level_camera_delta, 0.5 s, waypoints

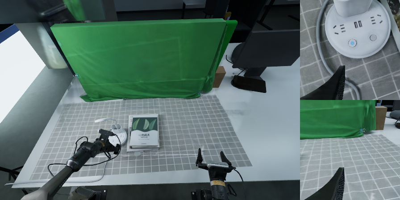R 291 686 225, 16 15 98, 99 -2 -15, 100. L -256 760 301, 13 89 43, 96 -1 -28, 99. Camera 868, -2 76 65, 100 3 0

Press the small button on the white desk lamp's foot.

L501492502503500499501
